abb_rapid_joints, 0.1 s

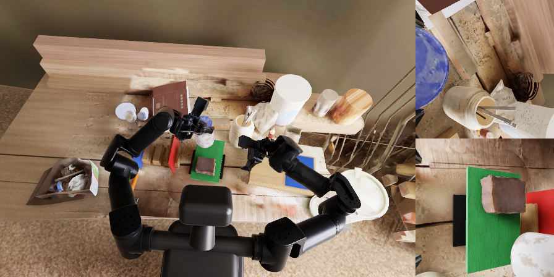R joints -59 -61 60 -123 -31 56 56, 417 -163 207, 5 50 -87, 100 -9 0, 98. L joints -67 27 -47 -94 121 70 68, 535 37 323, 59 -32 -75, -49 -87 -2, 91. Camera -81 -14 1292, 49 2 -87, 7 -100 1
T_ROB_R: MoveAbsJ [-59.2,-61.1,60.4,-122.7,-31.0,55.6,55.8], vmax, fine, tool0;
T_ROB_R: g_MoveTo 98.1;
T_ROB_L: MoveAbsJ [-67.2,27.3,-46.5,-94.1,121.4,69.9,67.8], vmax, fine, tool0;
T_ROB_L: g_MoveTo 91.4;

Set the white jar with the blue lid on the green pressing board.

T_ROB_R: g_MoveTo 98.3;
T_ROB_L: MoveAbsJ [-64.7,23.0,-48.0,-91.8,112.1,71.8,58.6], vmax, fine, tool0;
T_ROB_L: g_MoveTo 51.8;
